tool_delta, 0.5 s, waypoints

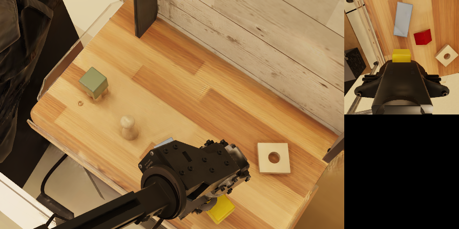R 47 682 132, 2 100 1, 77 -2 64, 29. Camera 767, 0 94 33, 100 0 0

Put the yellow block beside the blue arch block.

R495507558503501506471
